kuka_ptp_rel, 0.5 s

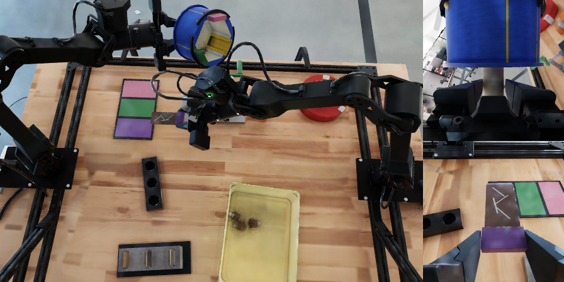R joints -14 117 82 -3 -7 -9, 112 90 139, 6 79 -61, 100 -4 4, 37. L joints 51 97 54 29 29 -113, 319 86 226, 34 -91 -22, -54 0 -84, 30. Camera -232 -10 863, 37 3 -93, 4 -100 -1

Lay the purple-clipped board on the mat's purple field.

R: PTP_REL {A1 0.82, A2 12.78, A3 11.67, A4 2.24, A5 -0.80, A6 0.45}
R: GRIP(0.0)
L: GRIP(0.0)
